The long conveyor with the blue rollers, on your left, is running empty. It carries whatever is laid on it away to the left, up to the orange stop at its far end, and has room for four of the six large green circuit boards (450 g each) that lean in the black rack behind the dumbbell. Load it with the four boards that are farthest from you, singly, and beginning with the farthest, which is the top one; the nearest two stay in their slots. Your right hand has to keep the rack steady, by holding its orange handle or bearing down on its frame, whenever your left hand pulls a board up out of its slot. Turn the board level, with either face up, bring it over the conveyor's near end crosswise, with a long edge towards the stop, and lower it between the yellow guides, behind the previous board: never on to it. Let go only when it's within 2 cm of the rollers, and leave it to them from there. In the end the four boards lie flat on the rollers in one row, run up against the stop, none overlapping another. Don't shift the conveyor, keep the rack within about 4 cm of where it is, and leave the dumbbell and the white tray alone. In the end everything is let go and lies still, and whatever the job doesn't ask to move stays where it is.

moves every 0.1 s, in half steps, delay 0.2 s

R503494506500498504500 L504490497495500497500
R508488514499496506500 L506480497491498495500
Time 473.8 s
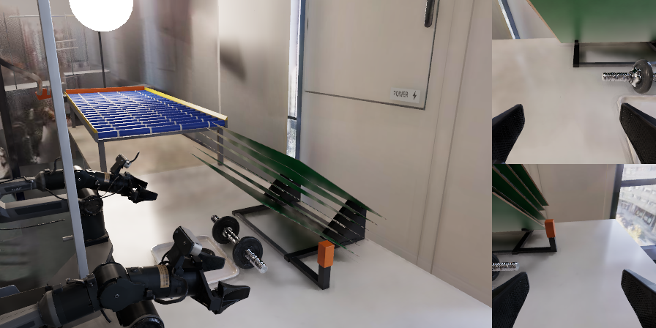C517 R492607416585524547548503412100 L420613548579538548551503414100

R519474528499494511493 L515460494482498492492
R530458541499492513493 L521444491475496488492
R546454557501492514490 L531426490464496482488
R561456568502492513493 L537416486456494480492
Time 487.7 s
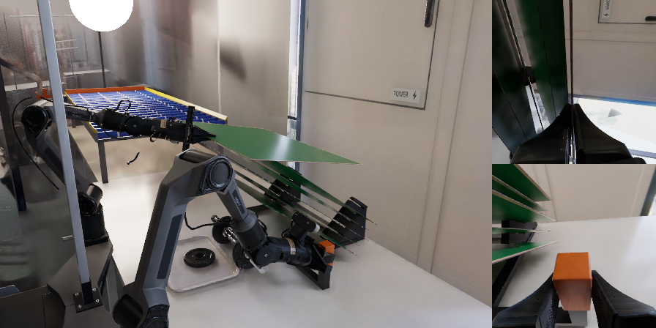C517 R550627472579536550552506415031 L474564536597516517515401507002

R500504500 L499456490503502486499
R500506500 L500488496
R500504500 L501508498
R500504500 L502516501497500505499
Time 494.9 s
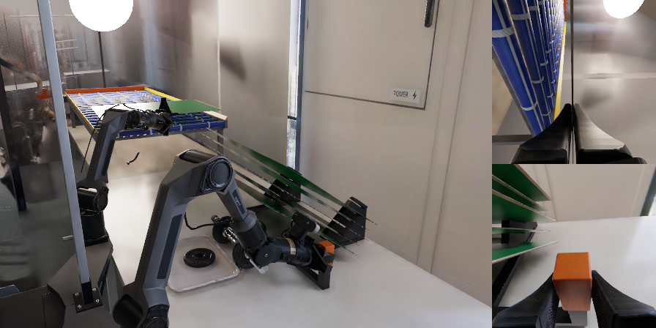C517 R550627472579536550552506415031 L408572682488499599500400499002

R500506500
R500504500
R500504500
R500504500
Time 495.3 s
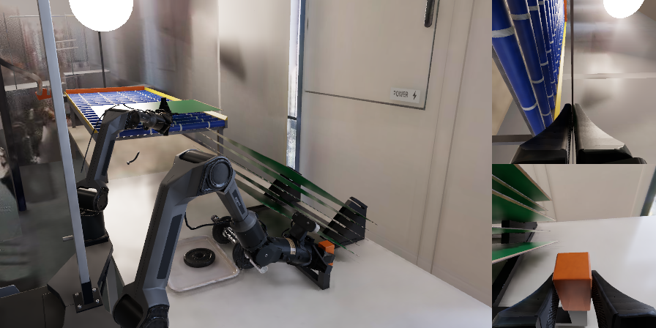C517 R550627472579536550552506415031 L408572682488499599500400499002

R500504500
R500504500
R500504500
R500504500
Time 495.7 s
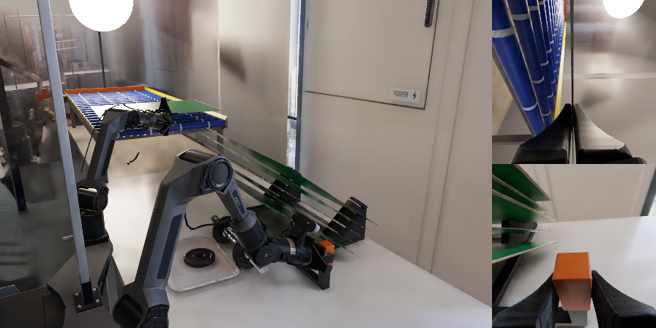C517 R550627472579536550552506415031 L408572682488499599500400499002

R500504500
R500504500
R500504500
R500504500
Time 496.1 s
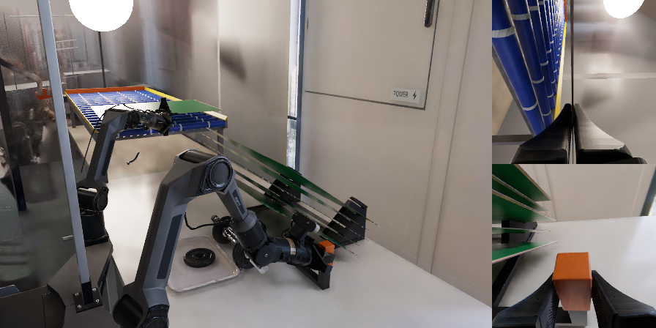C517 R550627472579536550552506415031 L408572682488499599500400499002

R500504500
R500504500
R500504500
R500504500
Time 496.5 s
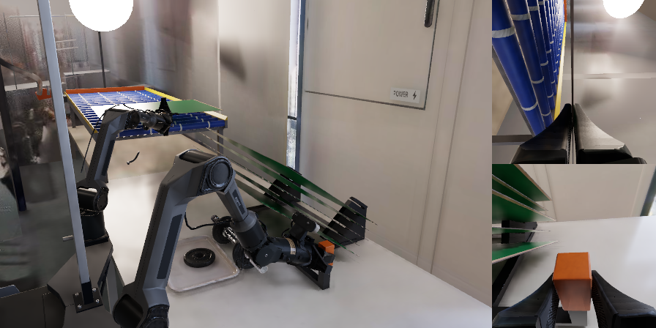C517 R550627472579536550552506415031 L408572682488499599500400499002

R500506500
R500504500
R500504500
R500504500
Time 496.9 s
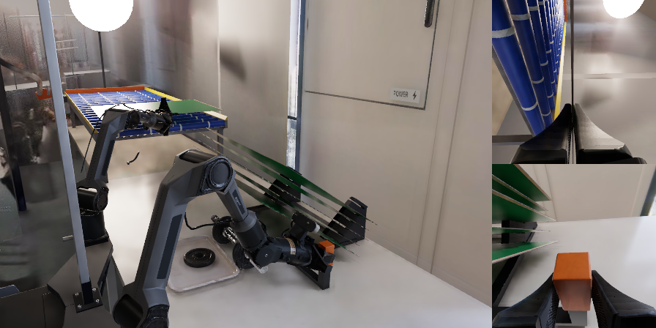C517 R550627472579536550552506415031 L408572682488499599500400499002

R500504500
R500506500
R500504500
R500504500
R500504500
R500504500
R500504500
R500504500
R500504500
R500504500
R500504500
R500504500
R500506500
R500504500
R500504500
R500504500
R500504500
R500506500
R500504500
R500504500
R500504500
R500504500
R500504500
R500506500
R500506500
R500504500
R500504500
R500504500
R500504500
R500504500
R500504500
R500506500
R500504500
R500504500
R500506500
R500506500
R500504500
R500504500
R500504500
R500504500
R500504500
R500504500
R500506500
R500506500
R500504500
R500504500
R500504500 L500506512
R500504500 L498512524
R500504500 L496524548
R500506500 L496534566
R500504500 L497550567498500499499
R500504500 L500562562
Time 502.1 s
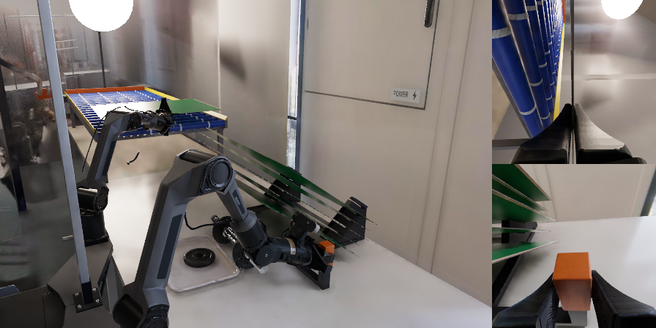C517 R550627472579536550552506415031 L407573686487497599501400497002

R500504500 L503564540
R500504500 L505560523
R500504500 L506546510
R500504500 L507532504
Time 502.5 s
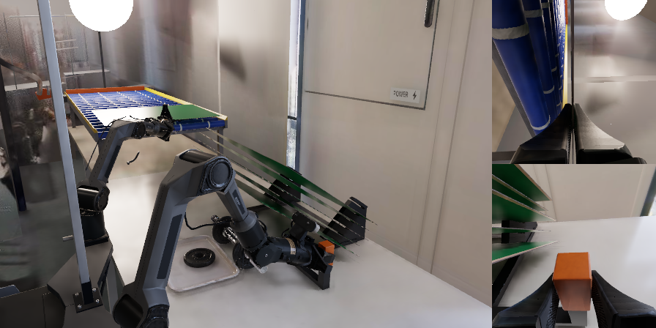C517 R550627472579536550552506415031 L406582695486498599501400498002

R500504500 L504516502
R500504500 L502508501
R500504500 L502504501
R500504500
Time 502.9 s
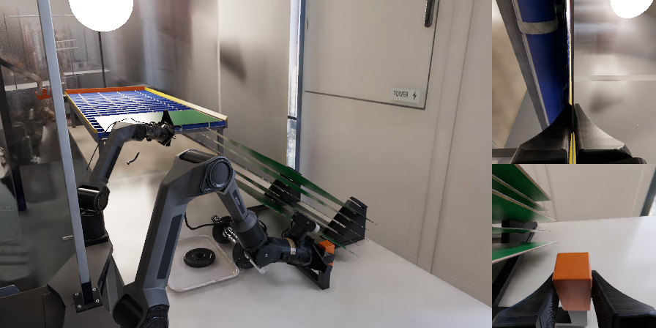C517 R550627472579536550552506415031 L406587695487499599500400499002

R500504500 L502504501
R500504500 L502504501
R500504500 L502504501
R500504500 L502504501
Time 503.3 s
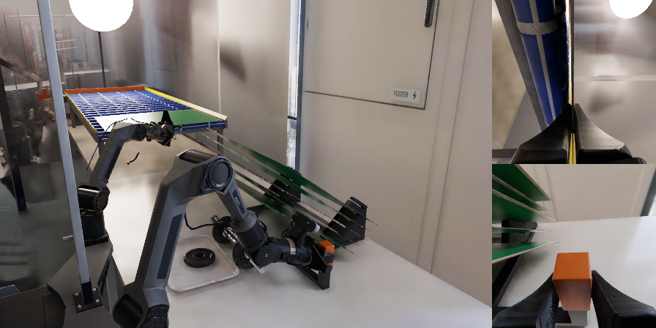C517 R550627472579536550552506415031 L406587695487499599500400499002

R500506500 L502502501
R500504500
R500504500
R500504500
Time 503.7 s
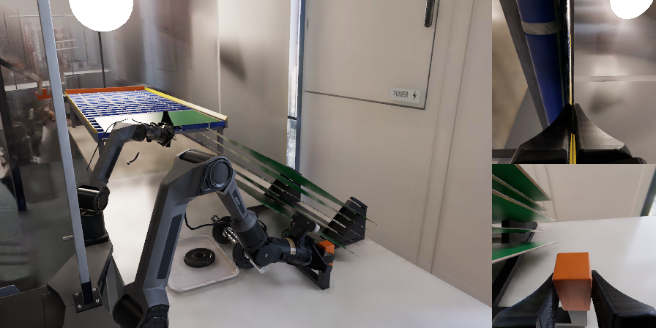C517 R550627472579536550552506415031 L406588695487499599500400499002

R500504500
R500506500
R500504500 L503496499
R500504500
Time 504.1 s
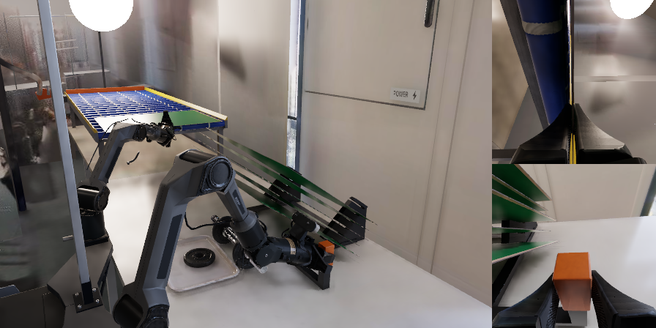C517 R550627472579536550552506415031 L406588695487499599500400499002

R500506500
R500504500
R500504500
R500506500
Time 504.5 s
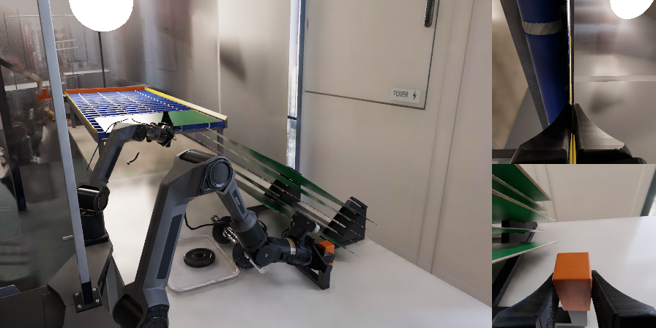C517 R550627472579536550552506415031 L406588695487499599500400499002

R500504500
R500504500
R500504500
R500504500
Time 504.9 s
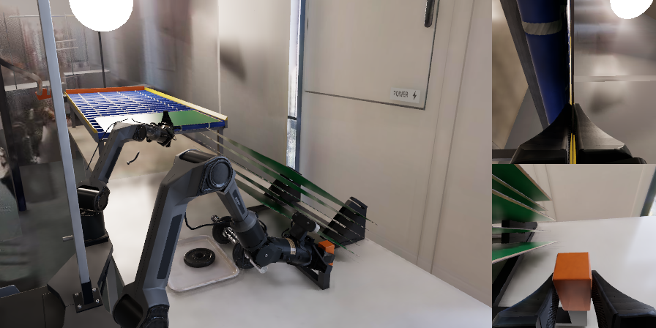C517 R550627472579536550552506415031 L406588695487499599500400499002

R500506500
R500504500
R500504500
R500504500
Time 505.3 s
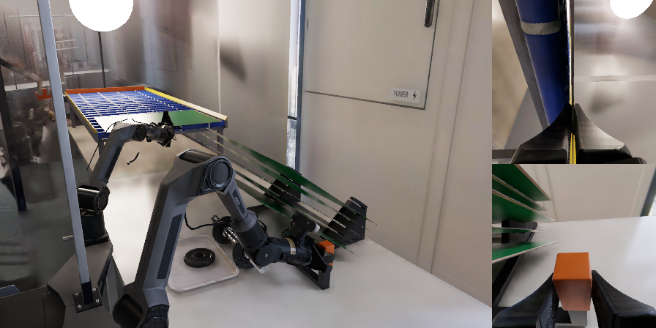C517 R550627472578536550552506415031 L406588695487499599500400499002

R500506500
R500506500
R500504500
R500504500
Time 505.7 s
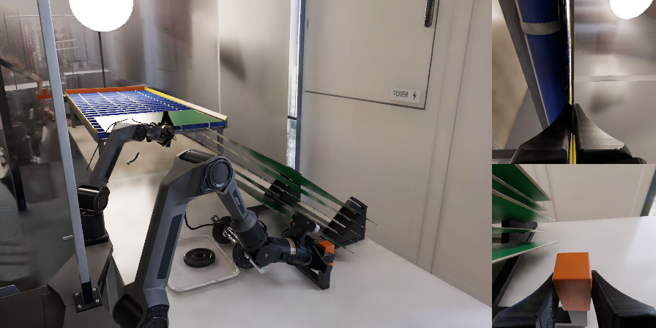C517 R550627472578536550552506415031 L406588695487499599500400499002

R500504500
R500506500
R500504500
R500504500
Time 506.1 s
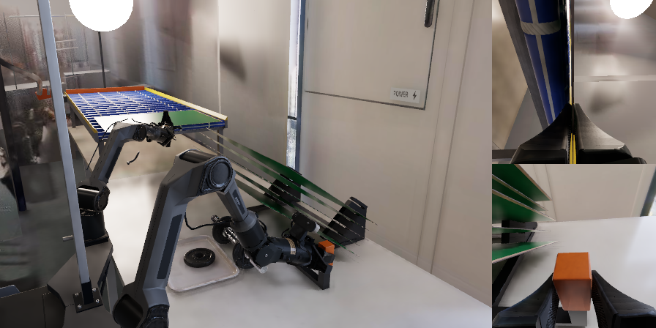C517 R550627472578536550552506415031 L406588695487499599500400499002

R500504500
R500504500
R500506500
R500504500
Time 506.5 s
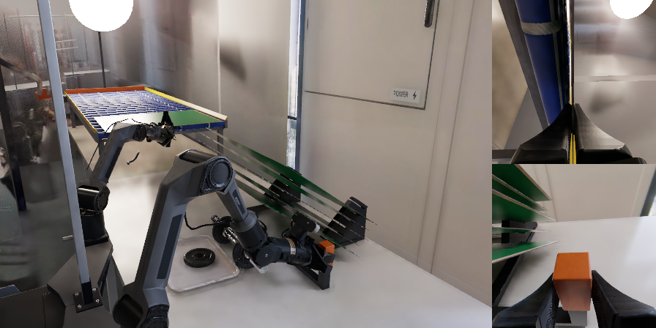C517 R550627472578536550552506415031 L406588695487499599500400499002

R500504500
R500506500
R500506500
R500504500
R500504500
R500506500
R500504500
R500504500
R500504500
R500506500
R500504500
R500504500
R500504500 L500500500500500500540
R500504500 L500500500500500500540
R500504500 L502510501498502499540
R500506500 L509534505490504497526
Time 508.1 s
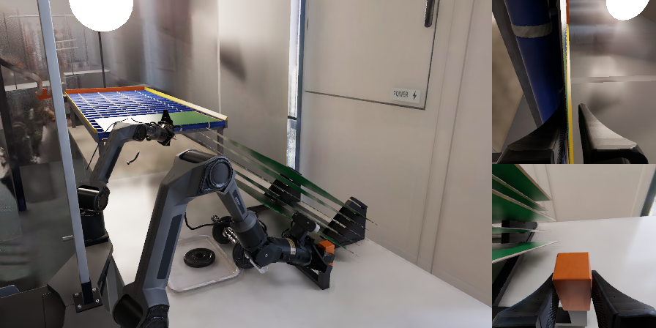C517 R550627472578536550552506415031 L405584695485496599501400496024

R500504500 L511546506489504496512
R500504500 L509544505490504497500
R500506500 L504538505490504497500
R500506500 L503530504492502498500
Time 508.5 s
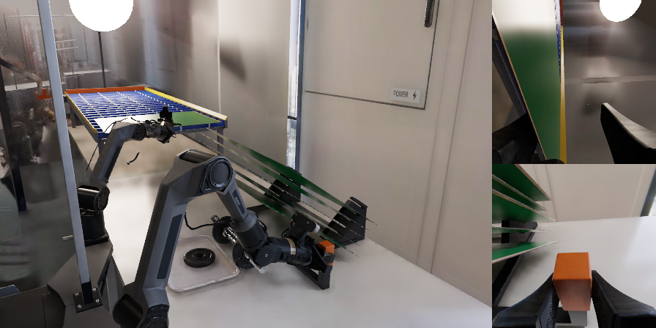C517 R550627472578536550552506415031 L405582695485494599502400494060

R500504500 L504528502494502499500
R500504500 L515522490494502499500
R500504500 L521516479494502499500
R500506500 L536496463496506498495
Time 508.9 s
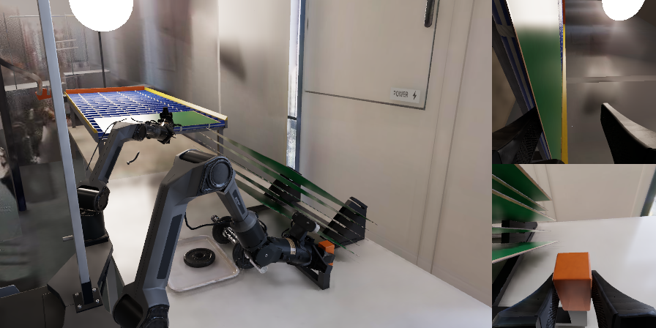C517 R550627472578536550552506415031 L406584695486495599501400495060

R500504500 L550470450499510497495
R500504500 L563444434501514494494
R500504500 L571428425503520495500
R500504500 L583418411501528494494
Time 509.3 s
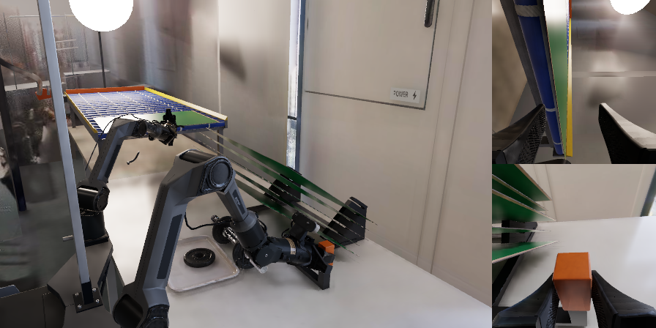C517 R550627472578536550552506415031 L412584689490499600499400499054

R500504500 L591418404498534495500
R500504500 L595422395496538495495
R500504500 L596428388495540497500
R500504500 L594438383493540496495
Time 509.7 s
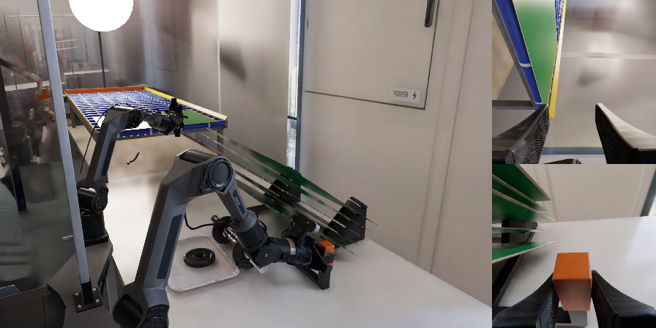C517 R550627472578536550552506415031 L425570675505499600495400499047

R500504500 L592444379492542498500
R500504500 L586452372491542500500
R500504500 L582458367490544501500
R500504500 L579466361488544500495
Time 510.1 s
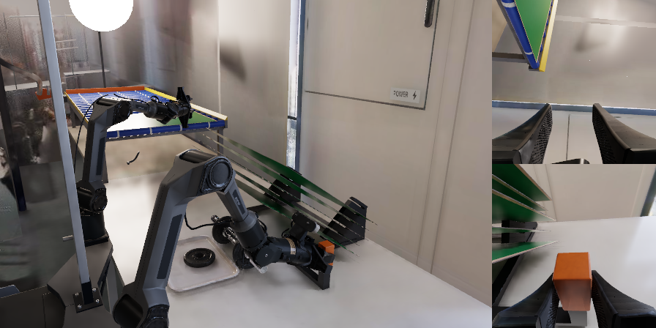C517 R550627472578536550552506415031 L441557655528501596493400503042

R500504500 L576472357487544502494
R500504500 L571482354486544504494
R500504500 L566490351487544507500
R500504500 L561498348486544508500
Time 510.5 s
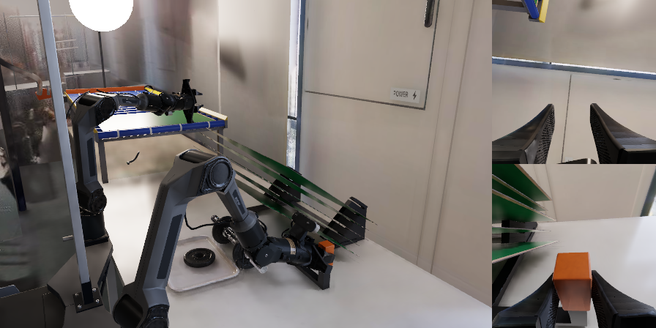C517 R550627472578536550552506415031 L454550632551506586494401510036

R500504500 L557504346484544509500
R500504500 L552512344483544511494
R500504500 L546518342482544513494
R500504500 L541526342481544517494
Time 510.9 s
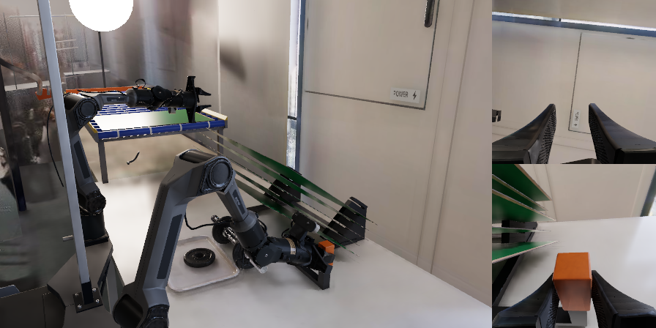C517 R550627472578536550552506415031 L466547603573514567502402519031

R500504500 L537532342482544520500
R500504500 L535538341481544522500
R500504500 L533542345482542524500
R500504500 L534546347481542526500
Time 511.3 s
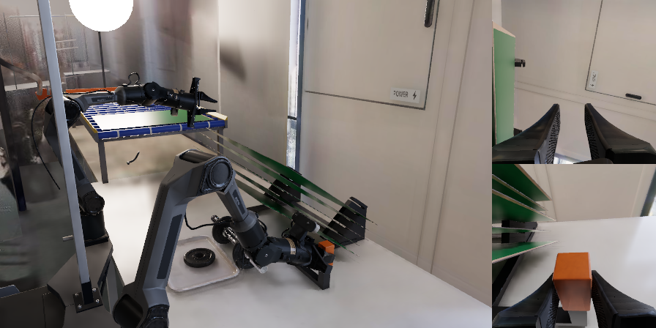C517 R550627472578536550552506415031 L472549579584525548514404525026

R500504500 L535548350481540526500
R500504500 L536542364484536525500
R500504500 L534534380486532522500
R500504500 L534532405489524519500
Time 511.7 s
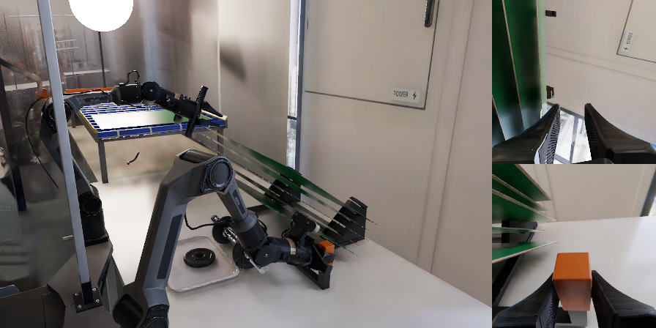C517 R550627472578536550552506415031 L477557553588541523534411529026

R500504500 L533534424493518517500
R500504500 L527528446495512513500
R500504500 L522522464497508510500
R500504500 L514514483497504505500
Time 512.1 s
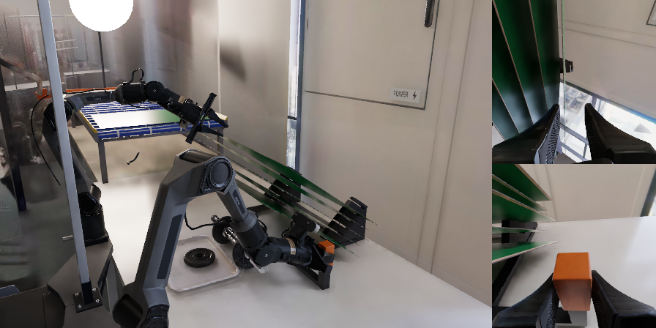C517 R550627472578536550552506415031 L482561536586550507547416528026

R500504500 L510510494
R500504500 L507506499
R500504500 L506506501
R500504500 L506506501
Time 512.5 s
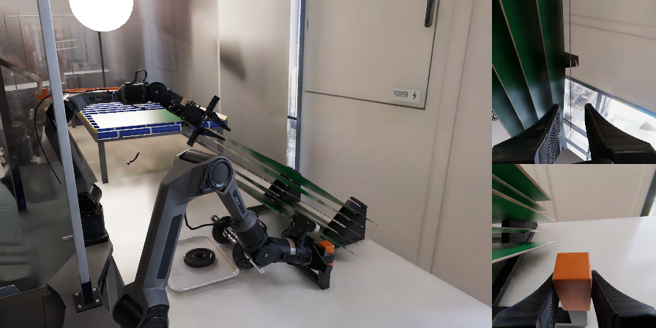C517 R550627472578536550552506415031 L483562533585553505549418528026

R500506500 L507506499
R500504500 L506506501
R500504500 L504502500
R500504500
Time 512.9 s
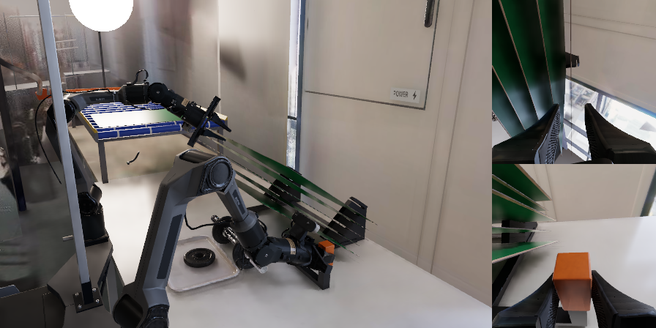C517 R550627472578536550552506415031 L484563533585553505550418528026

R500504500
R500504500
R500504500
R500504500
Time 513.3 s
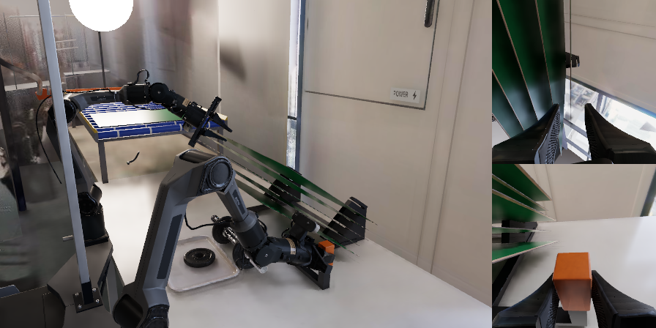C517 R550627472578536550552506415031 L484563533585553505550418528026

R500504500
R500504500
R500504500
R500504500
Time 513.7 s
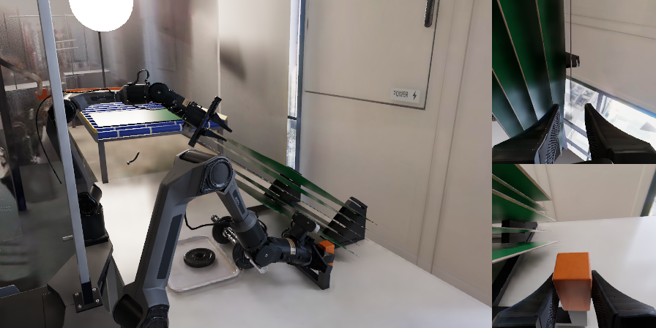C517 R550627472578536550552506415031 L484563533585553505550418528026

R500504500
R500504500
R500504500 L509508505
R500504500 L518516510
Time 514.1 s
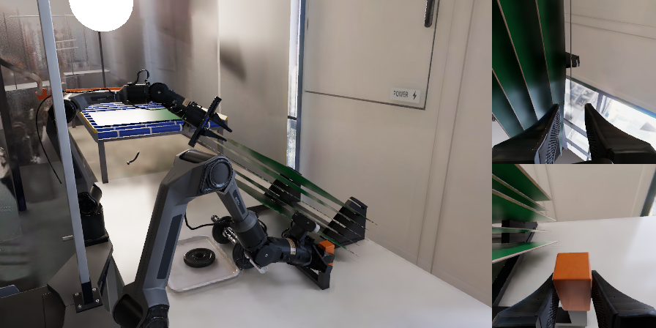C517 R550627472578536550552506415031 L484563533585553505550418528026

R500504500 L533526518502500501494
R500504500 L546530525503500499494
R500504500 L551530528501500498492
R500504500 L549528531500498496495
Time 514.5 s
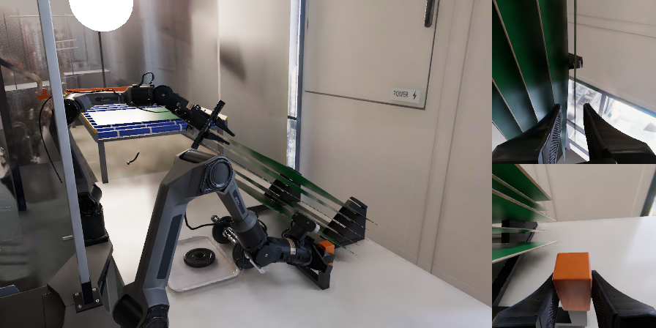C517 R550627472578536550552506415031 L488568534583556504553419527020

R500504500 L544522529500498496493
R500504500 L540518527500498496495
R500504500 L530512524
R500504500 L525512521
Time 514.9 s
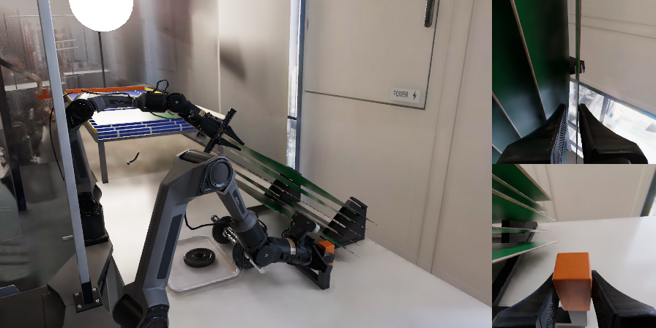C517 R550627472578536550552506415031 L495573537583556504553419527012

R500504500 L515504515500498496489
R500504500 L508500511500498496489
R500504500 L501502510
R500504500 L500504509
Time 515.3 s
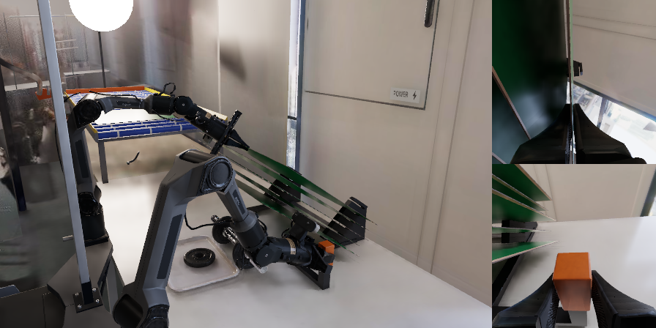C517 R550627472578536550552506415031 L499574539584554504551419527002

R500504500 L500504509
R500504500 L500504509
R500504500 L501504507
R500504500 L501504507
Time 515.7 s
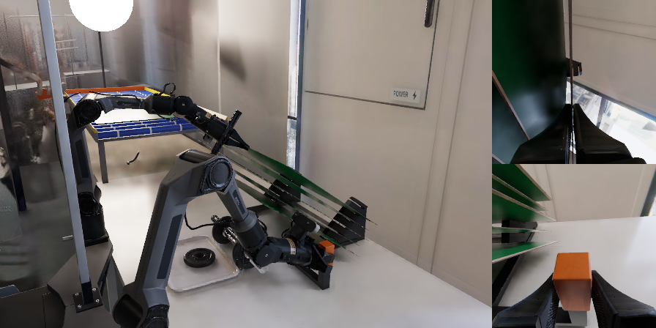C517 R550627472578536550552506415031 L499574539584554504551418527002

R500504500 L501504507
R500504500 L501504507
R500504500 L501504507
R500504500 L501504507
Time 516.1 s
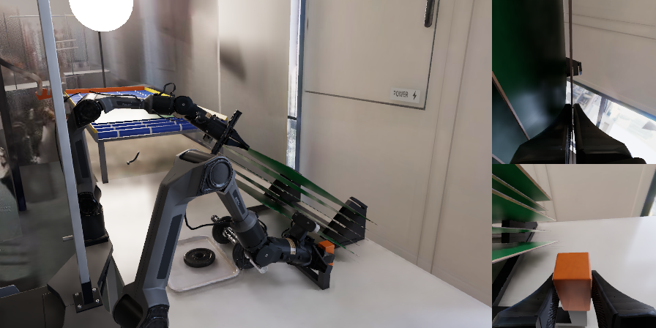C517 R550627472578536550552506415031 L499574539584554503551418527002

R500504500 L501504507
R500504500 L501504507
R500504500 L501504507
R500504500 L501504507
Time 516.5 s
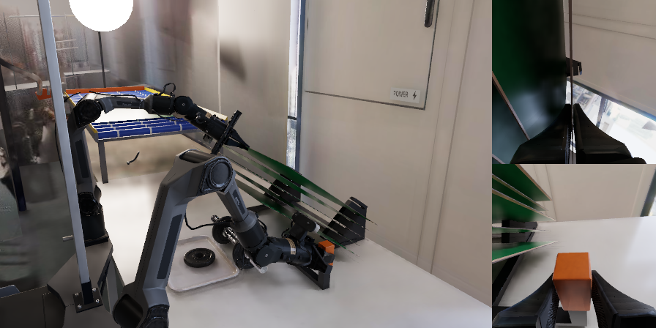C517 R550627472578536550552506415031 L499574539584554503551418527002

R500504500 L501504507
R500504500 L501504507
R500504500 L501504507
R500504500 L502494508
